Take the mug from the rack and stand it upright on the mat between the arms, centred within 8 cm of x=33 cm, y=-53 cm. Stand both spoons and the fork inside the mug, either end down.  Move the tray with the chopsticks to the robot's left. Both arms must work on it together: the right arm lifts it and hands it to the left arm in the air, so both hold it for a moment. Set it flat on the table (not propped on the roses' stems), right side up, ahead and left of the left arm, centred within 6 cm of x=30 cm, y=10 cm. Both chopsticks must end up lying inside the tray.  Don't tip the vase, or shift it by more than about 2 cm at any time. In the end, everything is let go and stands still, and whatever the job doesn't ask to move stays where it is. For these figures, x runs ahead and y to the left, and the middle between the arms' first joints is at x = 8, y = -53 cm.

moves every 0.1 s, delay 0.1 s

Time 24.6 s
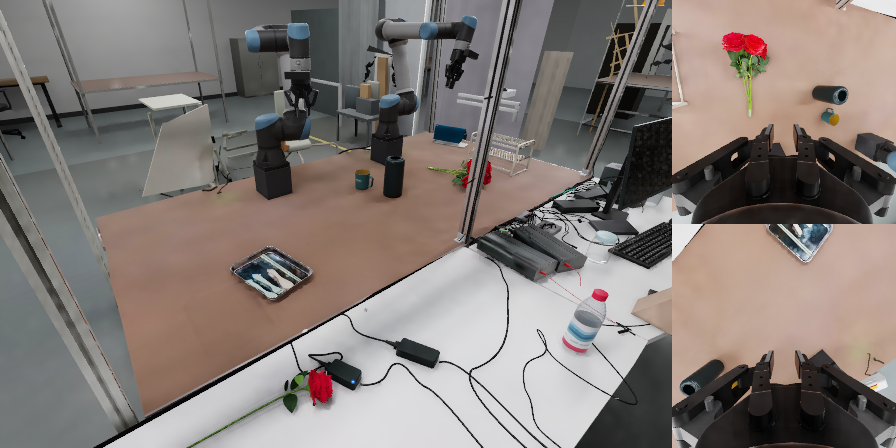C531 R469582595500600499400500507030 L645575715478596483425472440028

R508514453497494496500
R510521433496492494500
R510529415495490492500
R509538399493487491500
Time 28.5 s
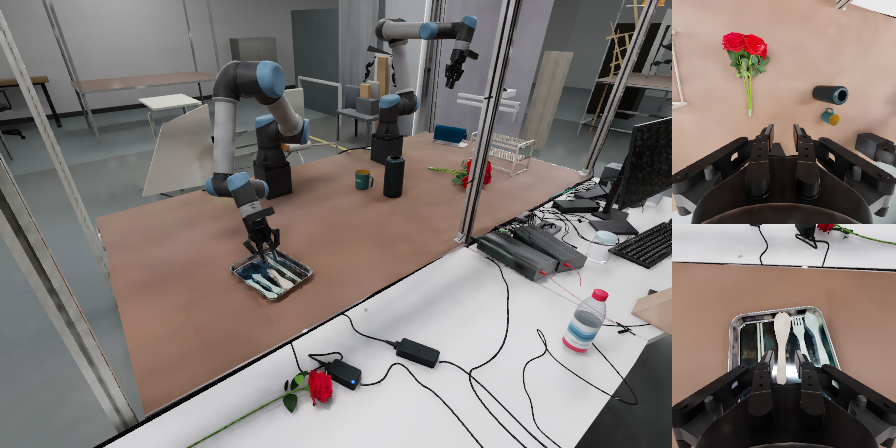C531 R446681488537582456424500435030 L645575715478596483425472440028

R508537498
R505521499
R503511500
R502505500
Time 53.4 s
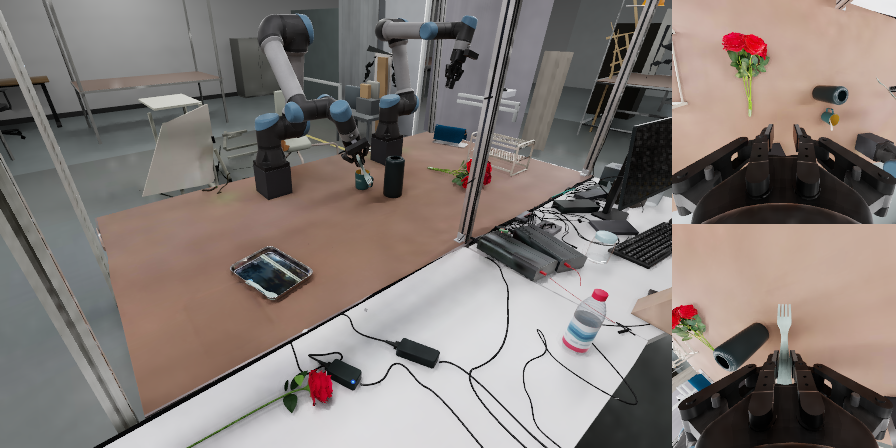C531 R529637612529586541411540480015 L645575715478596483425472440028

R526490631525508520490
R518491605519506516490
R512490606519506518490
R506490604517506520490
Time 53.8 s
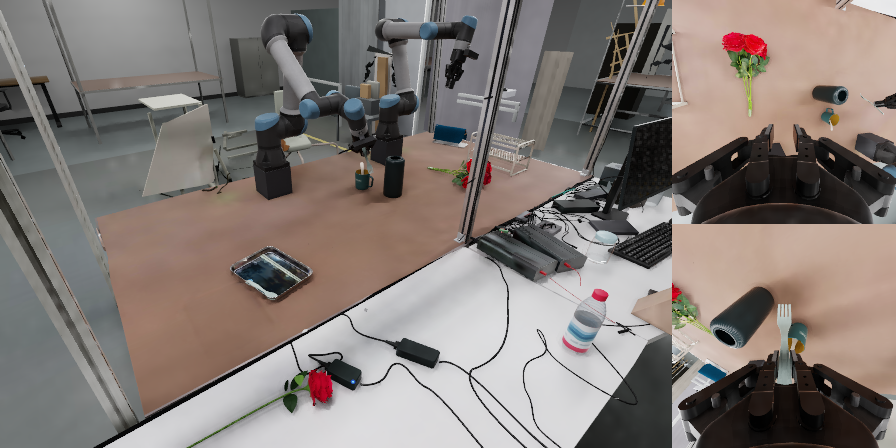C531 R535635640520581556405530492015 L645575715478596483425472440028

R501490605517506521490
R497490601515505522490
R493490590513504520490
R492492574510503517490
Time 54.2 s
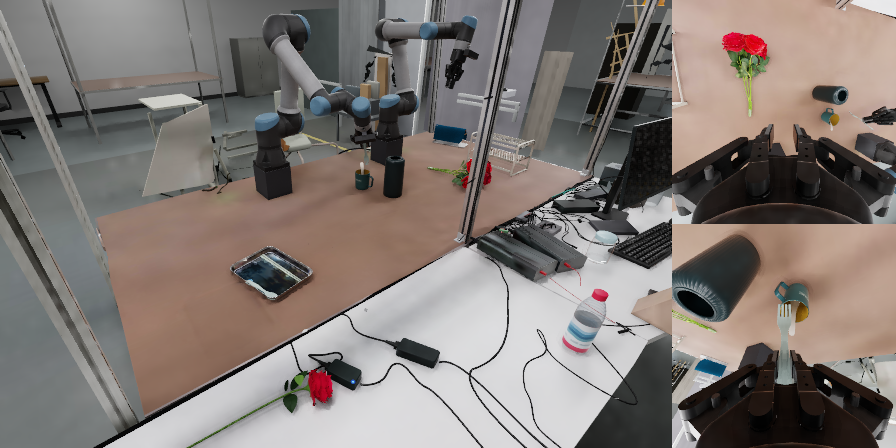C531 R536633664510575565401514499015 L645575715478596483425472440028

R493493554507502513490
R495496535505502509490
R497497520503501505490
R499498510
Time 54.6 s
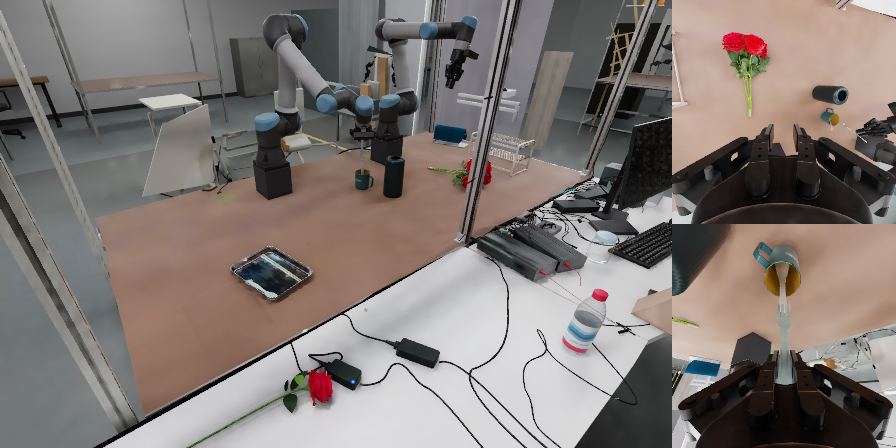C531 R534632679502571570400501502015 L645575715478596483425472440028

R500499505
R500499502
hold
hold
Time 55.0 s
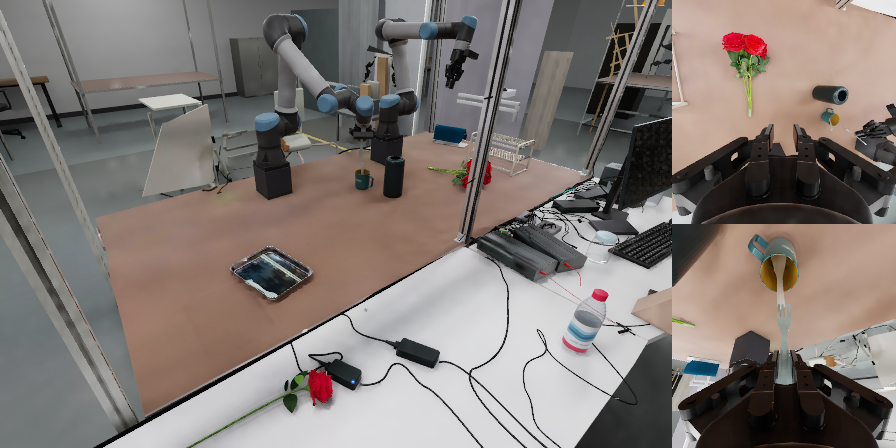C531 R533631681502571571400500502015 L645575715478596483425472440028

hold
R502510497
R507534490
R510567483
R510595479
R506608478
R501597483
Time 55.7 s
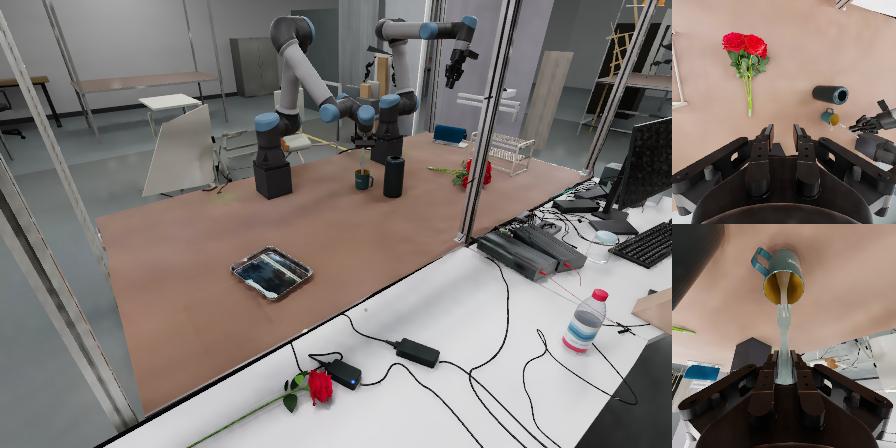C531 R536644678502570571400500502016 L645575715478596483425472440028

R498571488
R497545493
R497525496
R498514498
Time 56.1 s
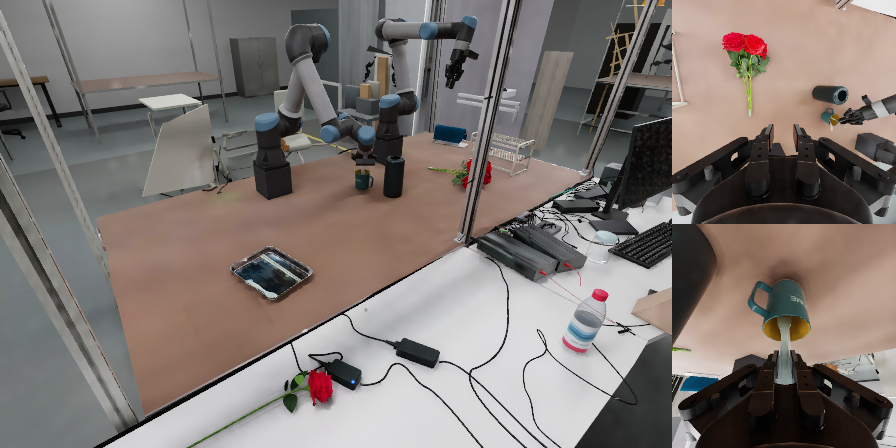C531 R536662675502570571400500502016 L645575715478596483425472440028

R498508498
R499505499
R499502499
hold
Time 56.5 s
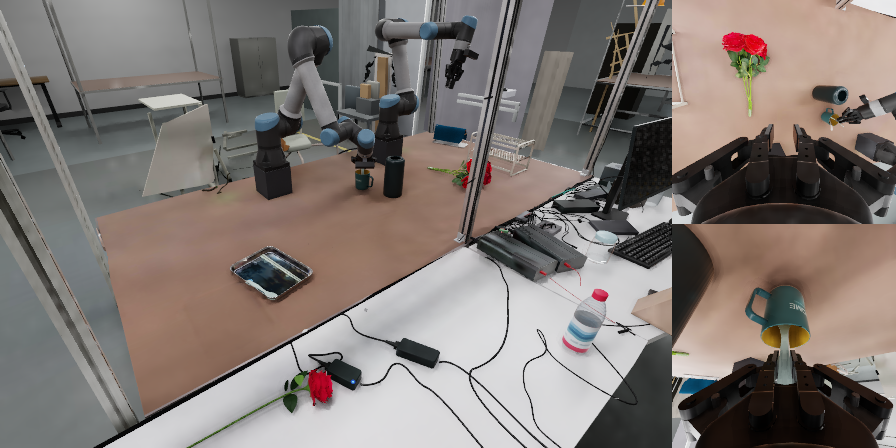C531 R536665674502570571400500502016 L645575715478596483425472440028

hold
R500498500
R500498500
R500498500
R501498500
R501498500
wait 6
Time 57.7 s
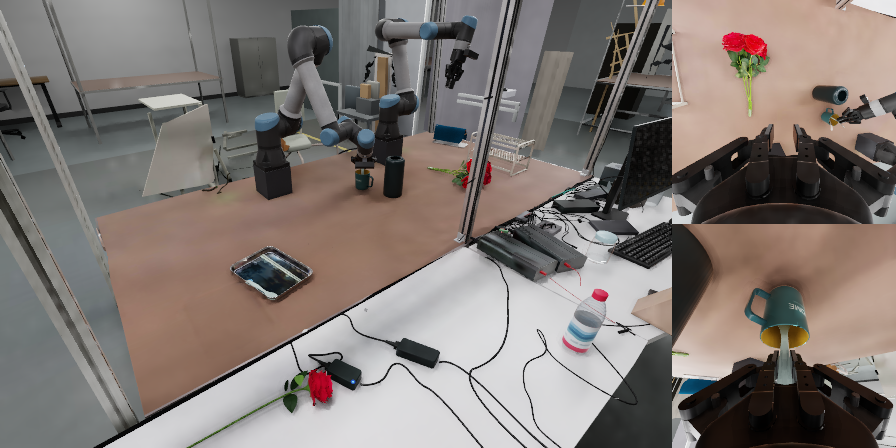C531 R536665674502570571400500502016 L645575715478596483425472440028

R500500500500500500515
R500500500500500500515
R500500500500500500515
R500500500500500500515
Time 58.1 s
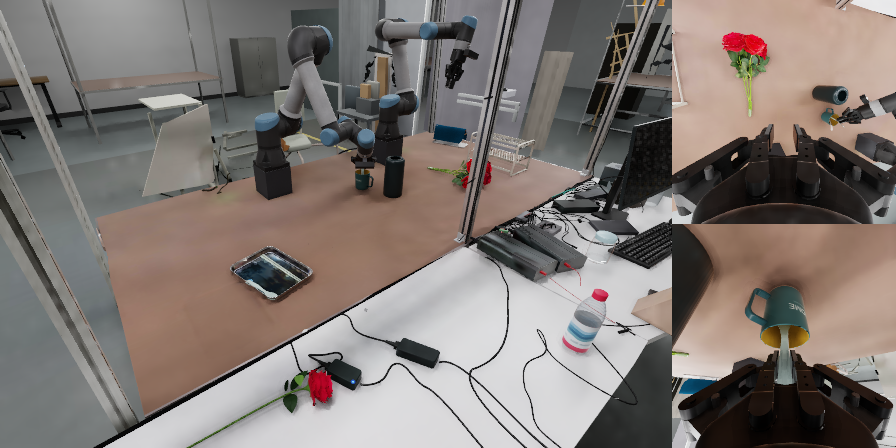C531 R536665674502570571400500502018 L645575715478596483425472440028

R500500500500500500510
hold
R500487500
R500475500
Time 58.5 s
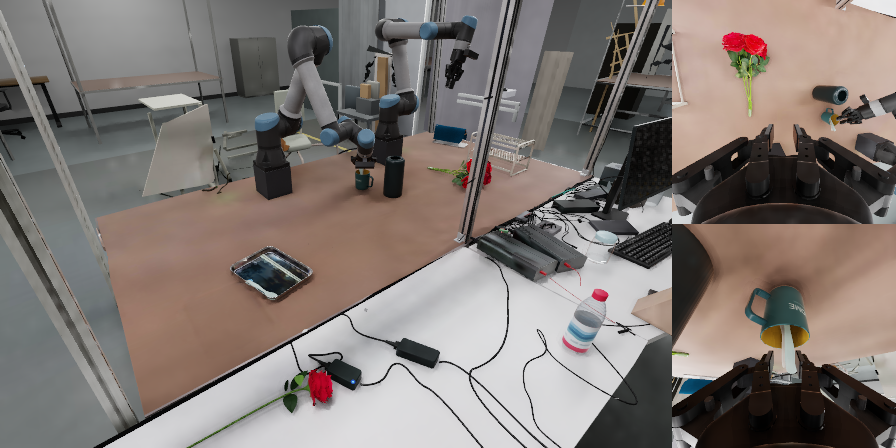C531 R536665674502570571400500502030 L645575715478596483425472440028

R496454493499500499500
R492437486498499499500
R484431469496498498500
R476429455494497497500
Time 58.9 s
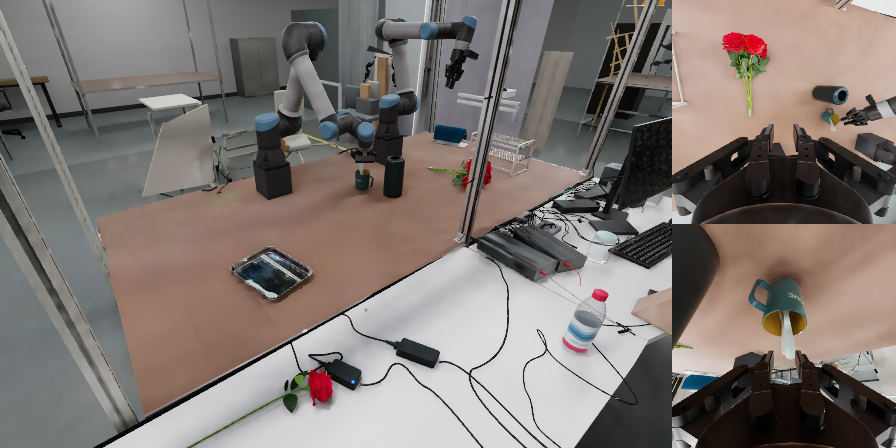C531 R535655673502571570400500502030 L645575715478596483425472440028

R479447460495498497500
R483464470496498498500
R489480482
R494490491
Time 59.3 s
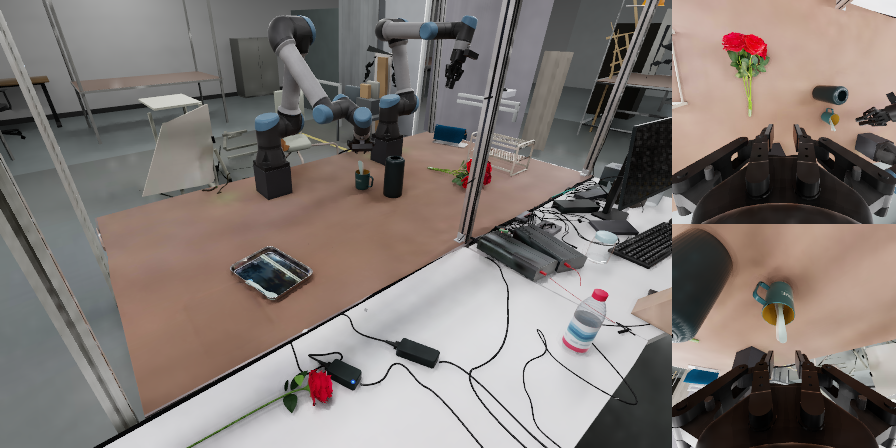C531 R531642664502574568400503500030 L645575715478596483425472440028

R497496495
R498498497
R499500498
hold
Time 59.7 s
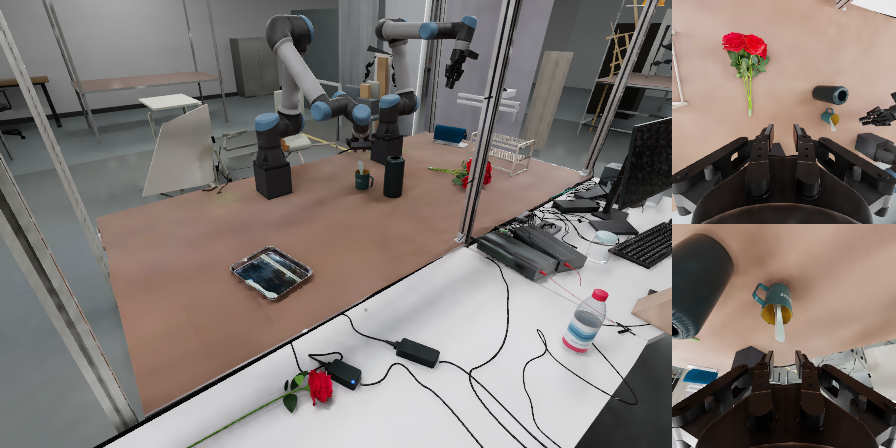C531 R530640662502574567400503500030 L645575715478596483425472440028

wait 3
R502501498
R506502488500500497500
R511504473499500494500
R517507454497500489500
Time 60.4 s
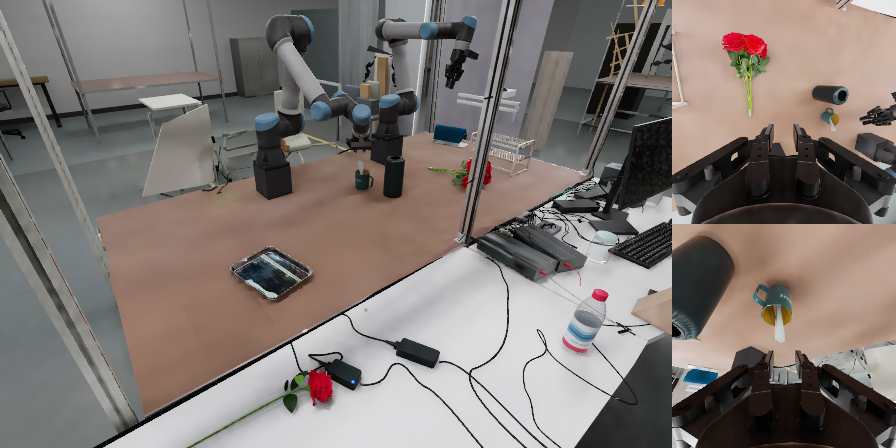C531 R530640661503574567400504499030 L645575715478596483425472440028

R522510432495499485500
R526513411493499480500
R526516389490498477500
R522519369488497474500
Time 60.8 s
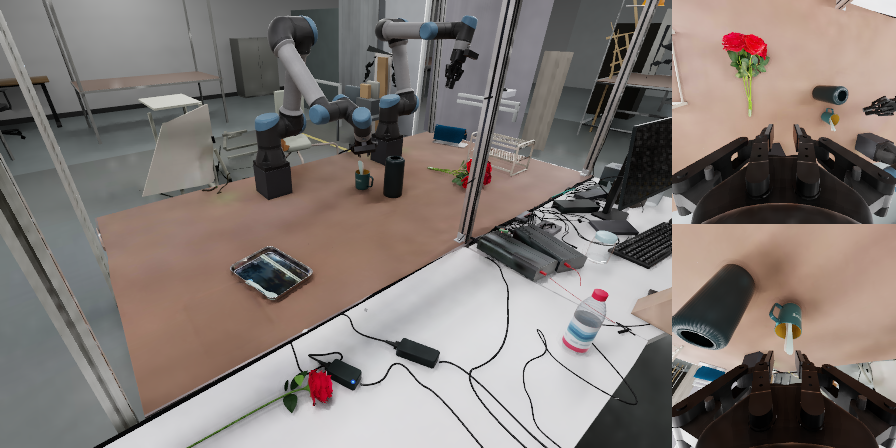C531 R535642646511576564401515498030 L645575715478596483425472440028

R515516394490498479500
R509519380487497478500
R500521366484497477500
R497518391486498481500
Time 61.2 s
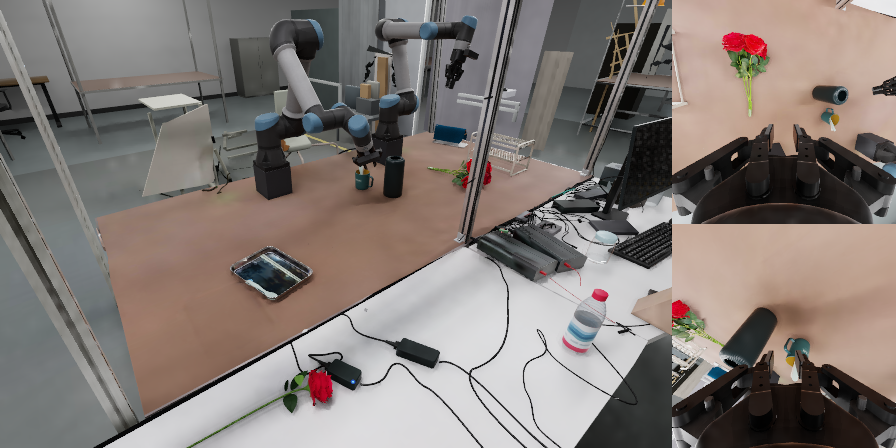C531 R540645618525578557406534494030 L645575715478596483425472440028

R487522371483497480500
R474525355479496479500
R476521382482497483500
R462525364478496482500
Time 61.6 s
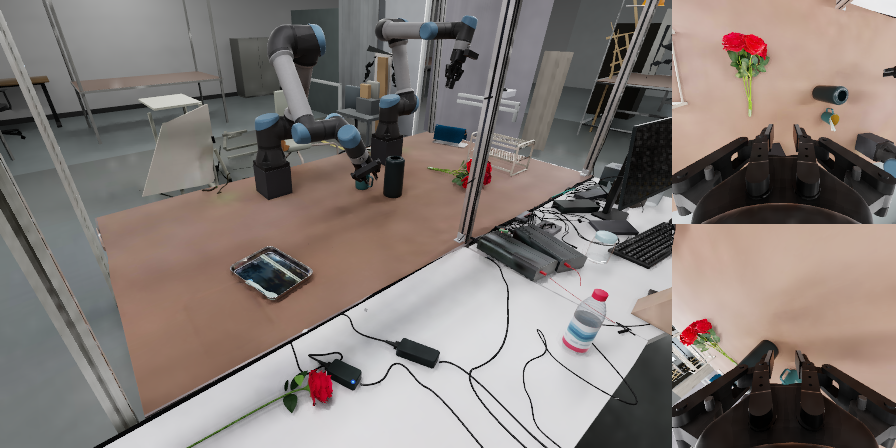C531 R539650587538580547414549486030 L645575715478596483425472440028

R469520400484497487500
R453524381479496486500
R434529365475496486500
R443525389479496489500
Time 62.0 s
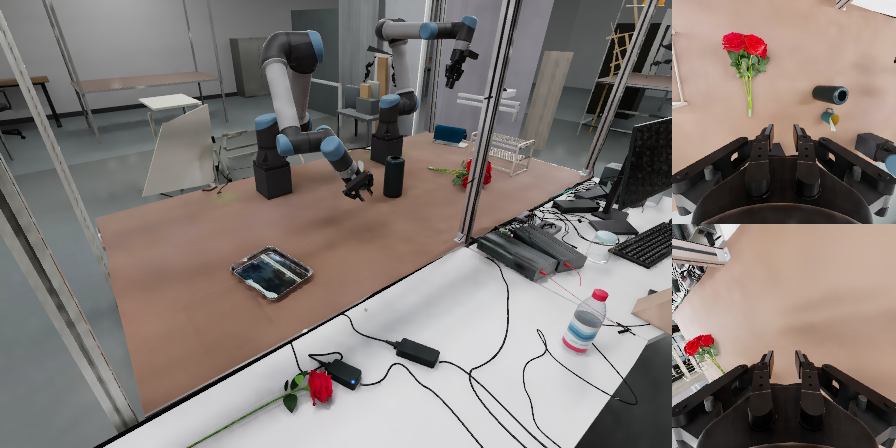C531 R531655558547581535422557475030 L645575715478596483425472440028

R424529376474496489500
R441522410481497492500
R422526397476496493500
R403531389473496494500
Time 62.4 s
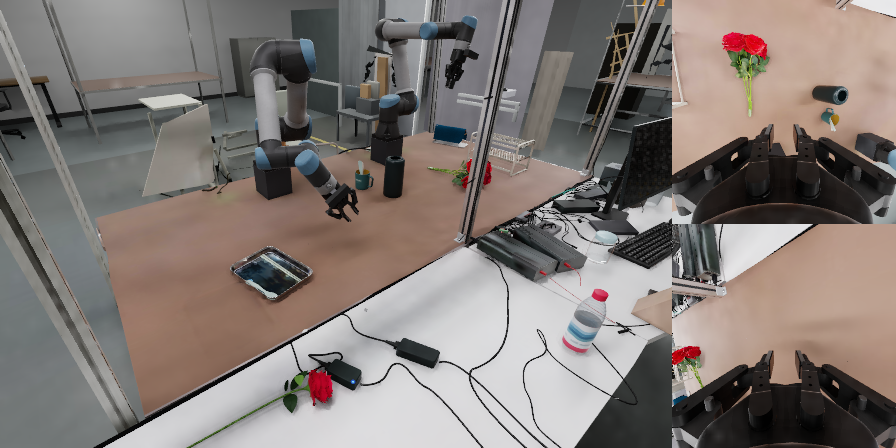C531 R515661529554582521428557461030 L645575715478596483425472440028

R418526410478496495500
R401529404475496497500
R426522432482497498500
R410526427479497499500
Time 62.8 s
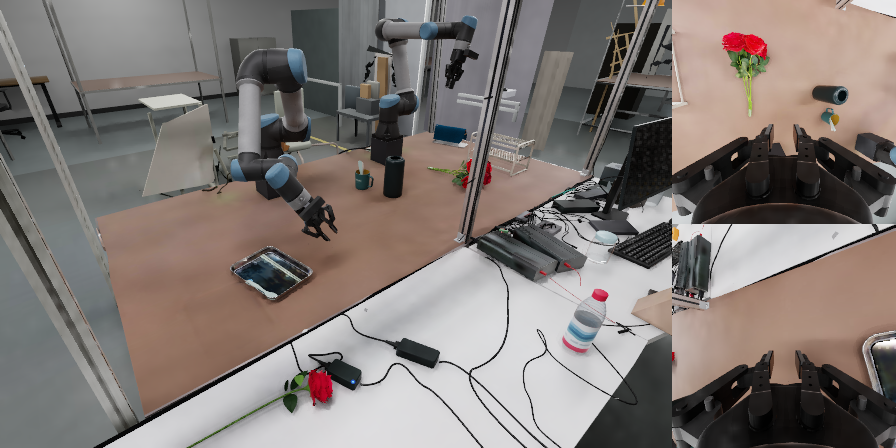C531 R495667505557582506432551447030 L645575715478596483425472440028

R396529426477496500500
R414524442481497501500
R404526442479497502500
R402526446480497503500
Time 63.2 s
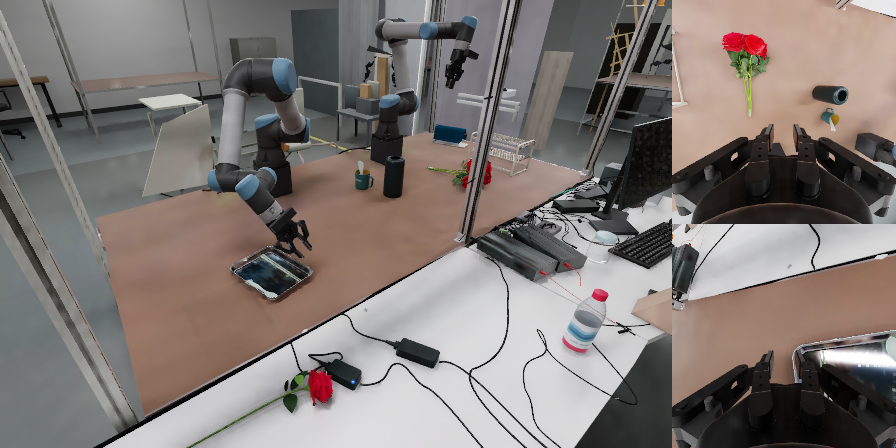C531 R473673487558581493434541437030 L645575715478596483425472440028

R399526450480497504500
R403525456481497504500
R417522465484497504500
R437517476488498503500
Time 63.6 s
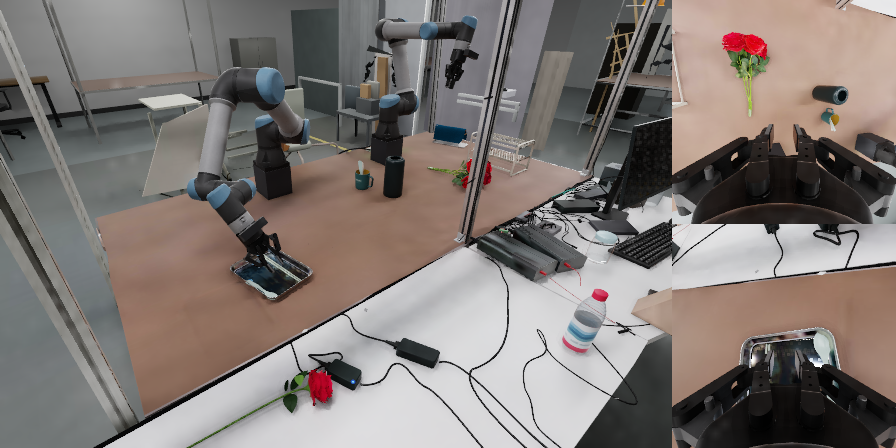C531 R450678474556581481435528430030 L645575715478596483425472440028

R460512486493499502500
R477508493496499501500
R489506497
R495504499
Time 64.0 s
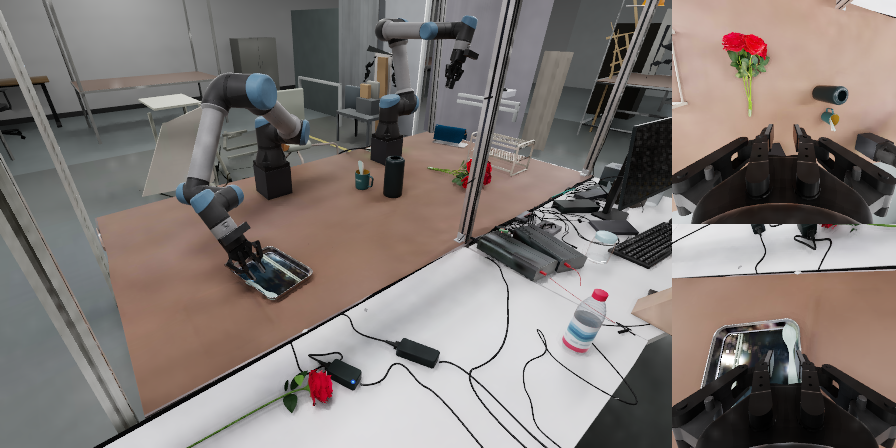C531 R438681469554580475435521427030 L645575715478596483425472440028

R498504500
R500503500
R501503501
R501502501
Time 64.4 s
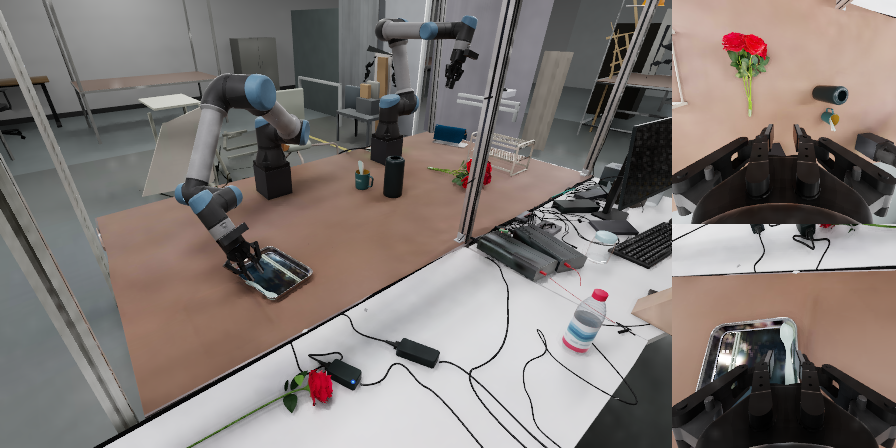C531 R437681469554580475435521427030 L645575715478596483425472440028

hold
hold
hold
hold
R504503497500500500470
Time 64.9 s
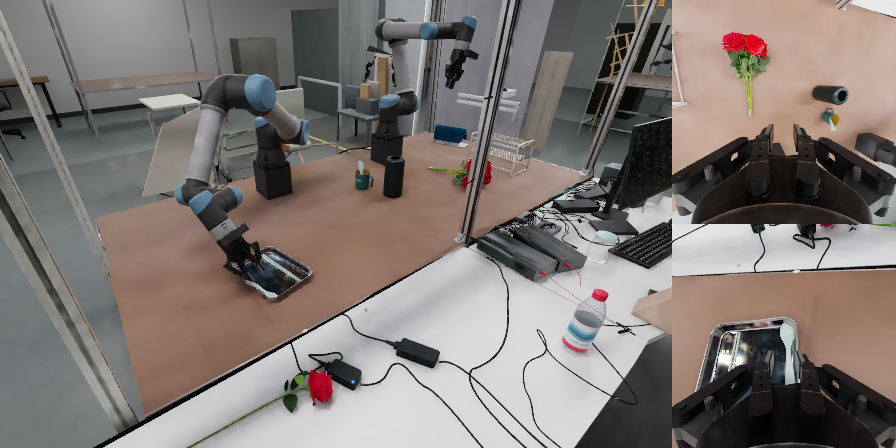C531 R437682469555580475436521427030 L645575715478596483425472440028

R508506493500501500470
R510507491500501500470
R513510489
R514512488500500501482
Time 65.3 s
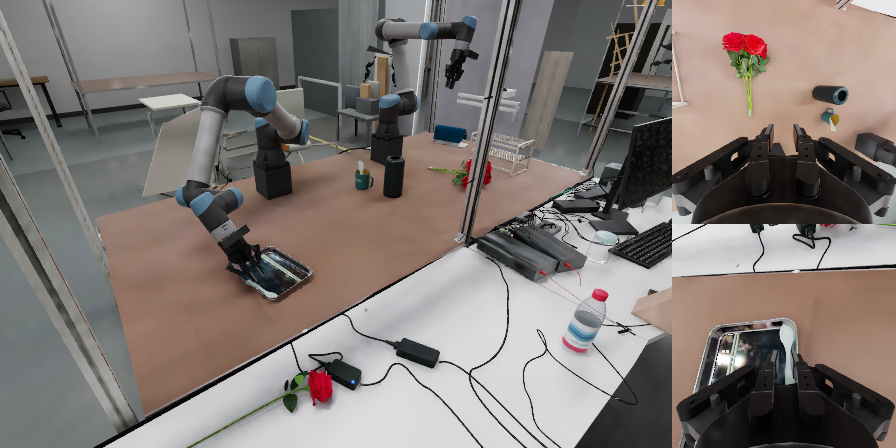C531 R439683468555580475435521427011 L645575715478596483425472440028

R512510490
R510512491
R508514492
R506514494
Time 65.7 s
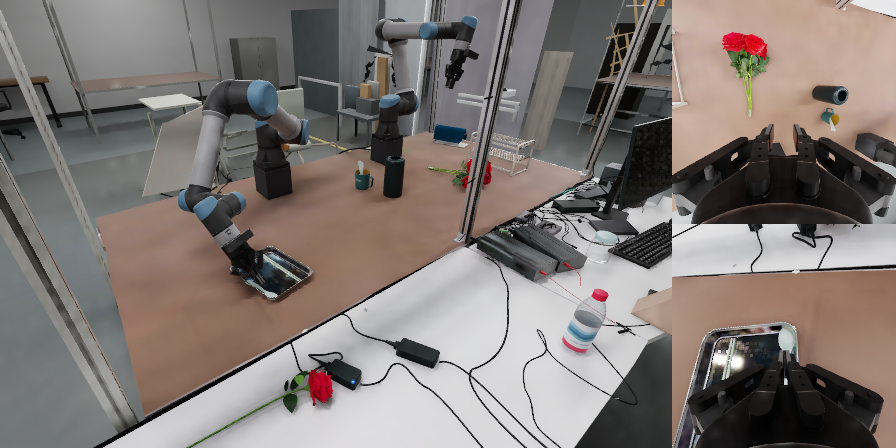C531 R441686466554580475435521427001 L645575715478596483425472440028

R504514496
R502512498
R500510500
R499508501
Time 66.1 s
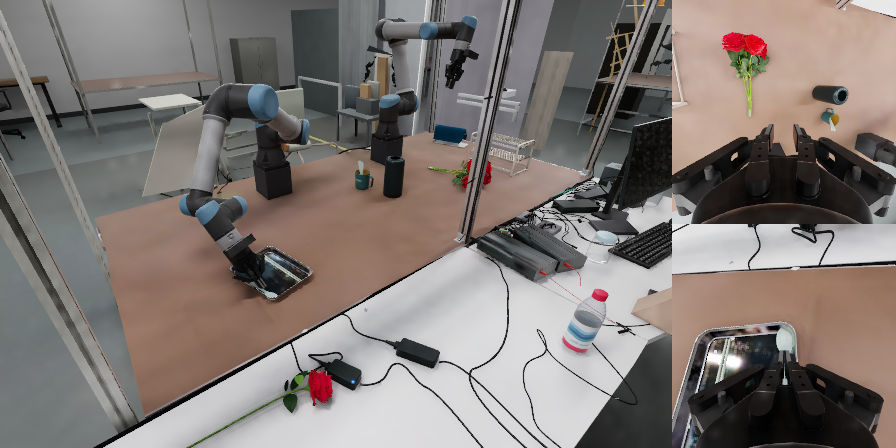C531 R442689465554580475435521427001 L645575715478596483425472440028

R498506502
R498504502
R498503503
R500502506
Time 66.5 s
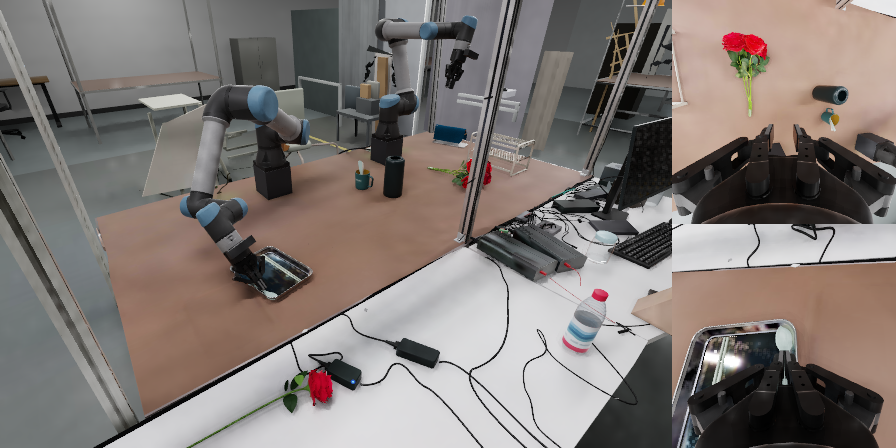C531 R442690465554580475435521427001 L645575715478596483425472440028

R501501510
R503501513
R505499514
R505498513
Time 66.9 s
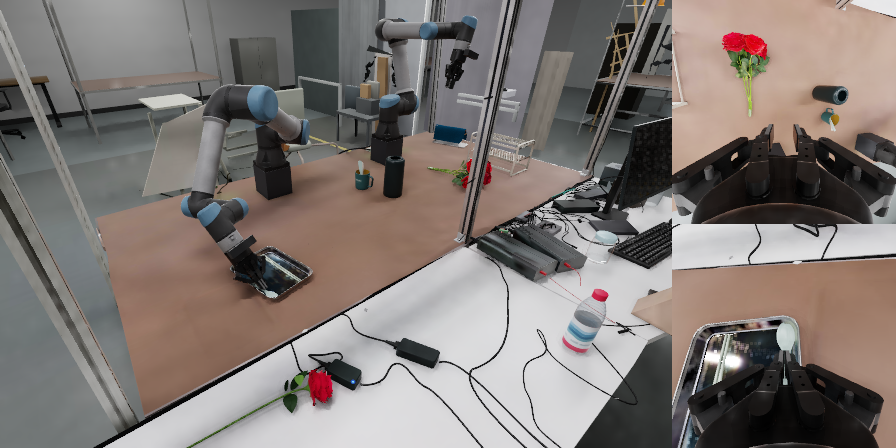C531 R442691467554580475435521427001 L645575715478596483425472440028

R505498513
R506499513
R506499512
R506499510
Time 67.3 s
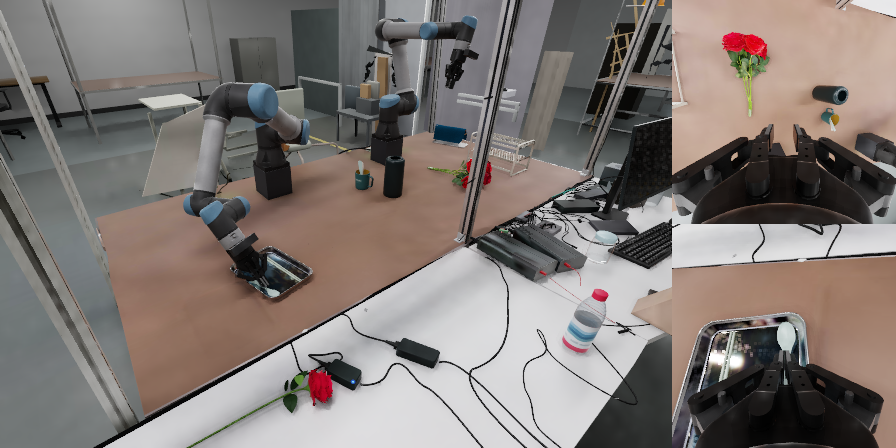C531 R443691470554580474435520427001 L645575715478596483425472440028

R506499510
R506499510
R506499510
R506499510
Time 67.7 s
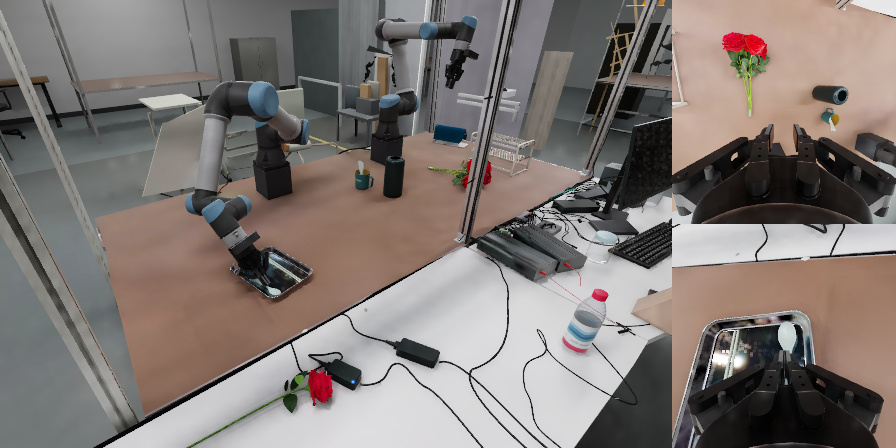C531 R444691472554580474435520427001 L645575715478596483425472440028

R506499509
R505499507
R505496507
R505493506
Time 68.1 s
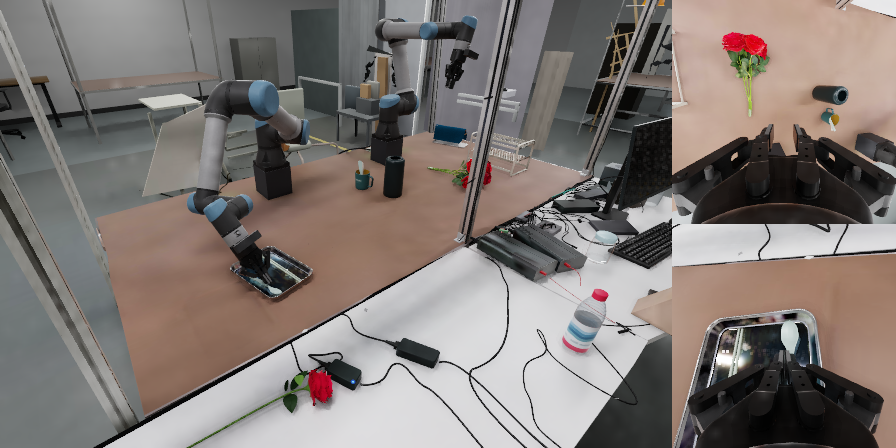C531 R445691474554580474435520427001 L645575715478596483425472440028

R503489505
R501485504
R500486502
R500488501
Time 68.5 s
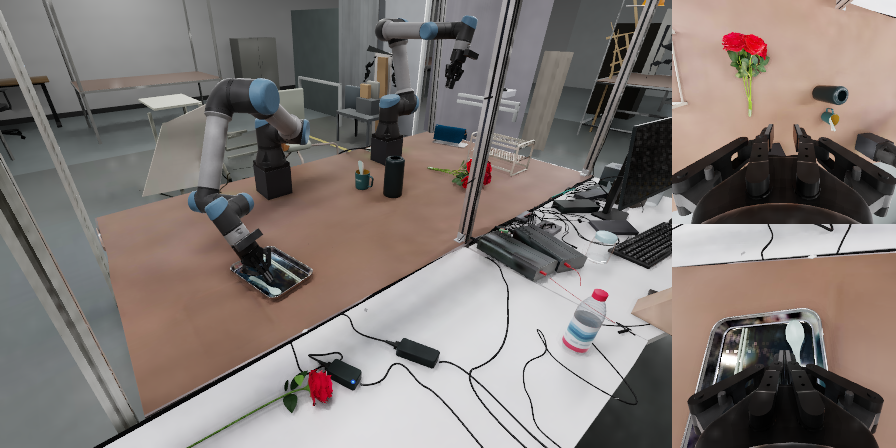C531 R446690476554580475435521427001 L645575715478596483425472440028

R500491500
R500493500
R500494499
R500495499
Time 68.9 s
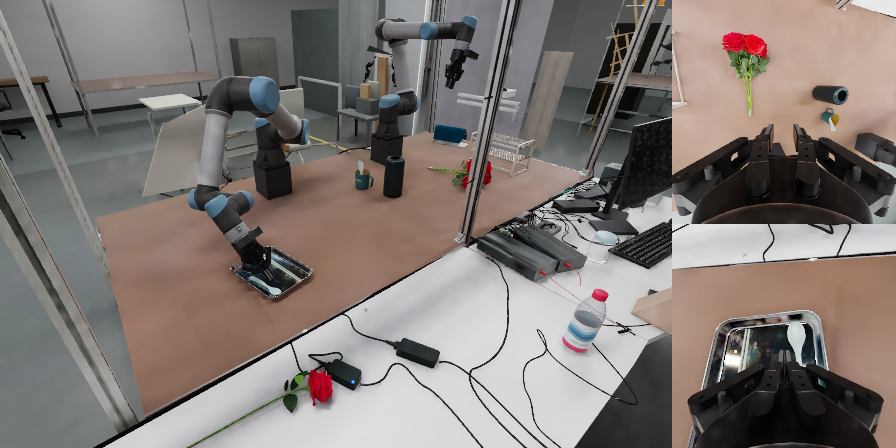C531 R446688476554580475435521427001 L645575715478596483425472440028

R500496499
R500498499
hold
hold
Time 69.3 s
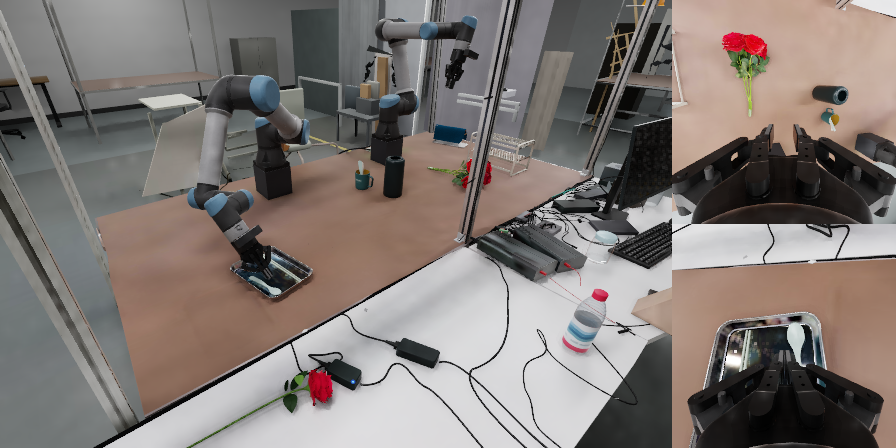C531 R446687476554580475435521427001 L645575715478596483425472440028

hold
hold
R491492504496499503529
R481483508491498507529
R471474511487497511529
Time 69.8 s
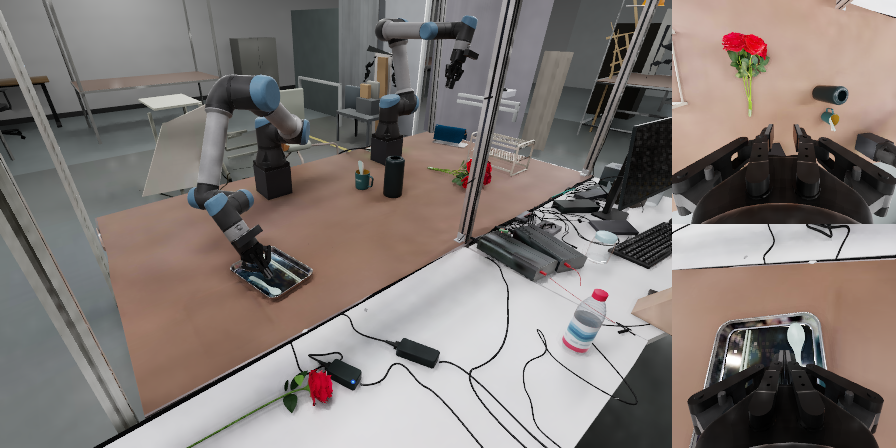C531 R445687476553581474435520426001 L645575715478596483425472440028

R465468513484496514529
R471473511487497512517
R479481508490498508500
R487489505494499505500
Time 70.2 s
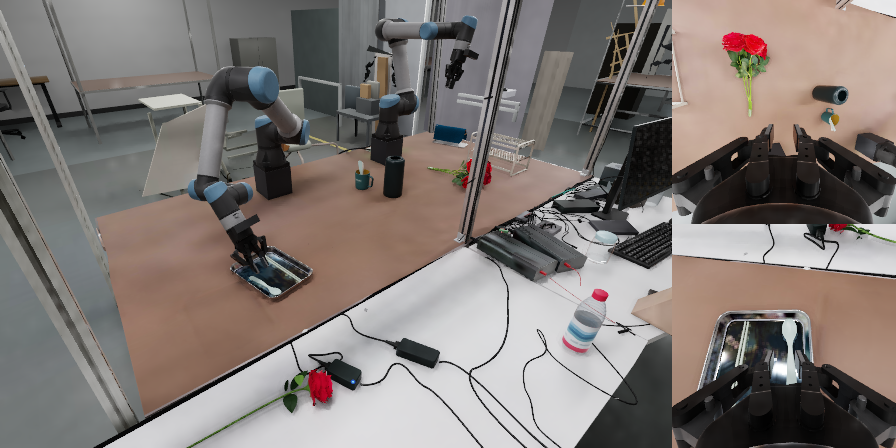C531 R439680478547582467436505423030 L645575715478596483425472440028

R492494502497500503500
R495497501
R496498500
R497499500
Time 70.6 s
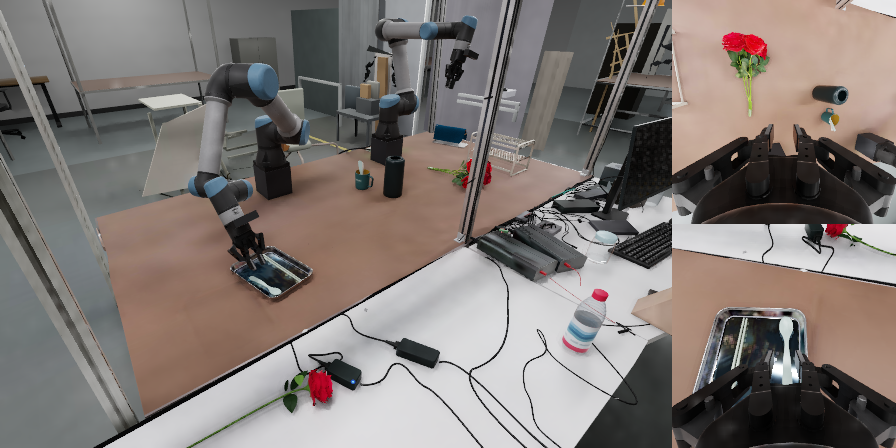C531 R437678479544582464437500423030 L645575715478596483425472440028

hold
hold
hold
hold
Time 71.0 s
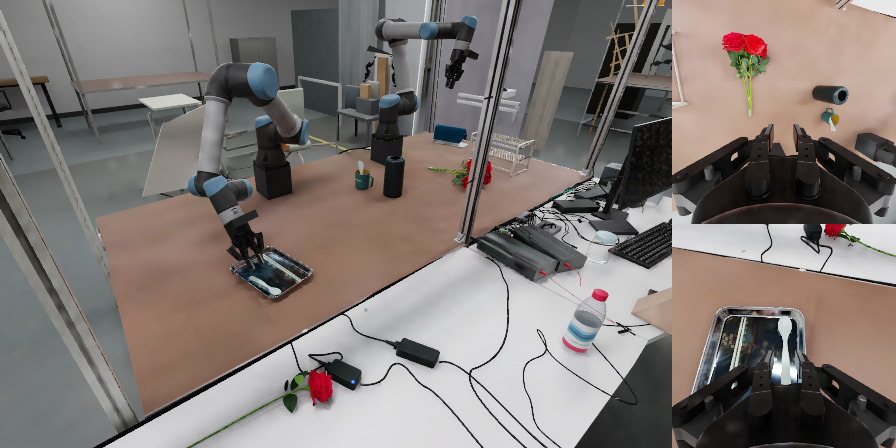C531 R436678479544582463436500423030 L645575715478596483425472440028

hold
R502515498
R503543495500499499500
R504558495
R504553496
R504540498
R504525499
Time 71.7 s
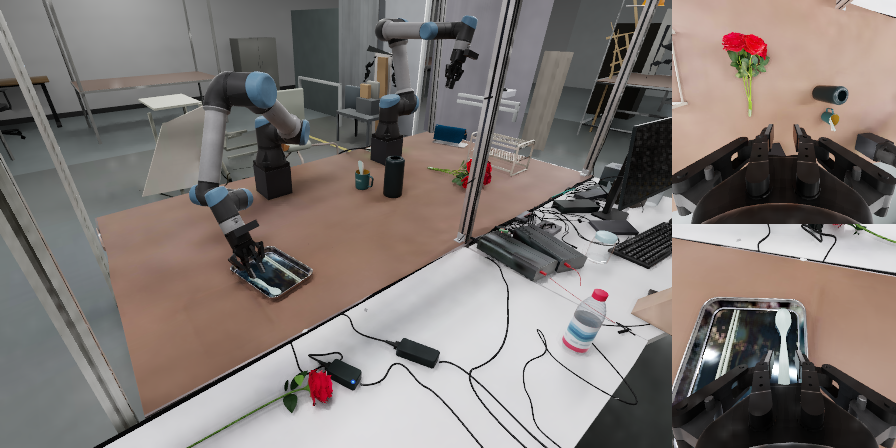C531 R436688478544582463437500423030 L645575715478596483425472440028

R503514500
R503508501
R502502501
hold
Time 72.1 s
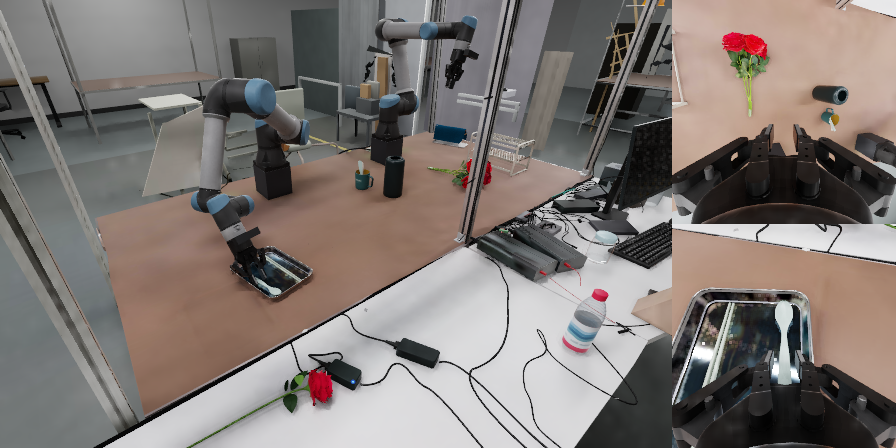C531 R436693478545582464437500422030 L645575715478596483425472440028

R500497500
R500497501
R500496501500500500470
R500496501500500500470
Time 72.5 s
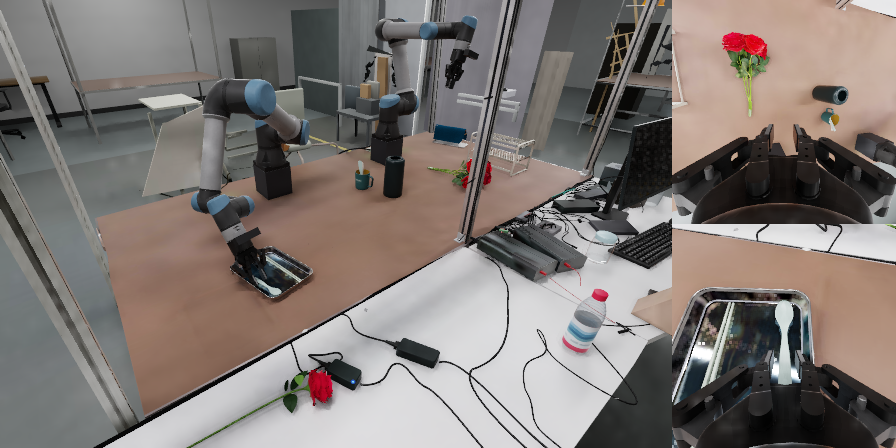C531 R437694478545582463437500422030 L645575715478596483425472440028

R500495501501500500470
R500495501
R500500500500500500500
R500500500500500500504
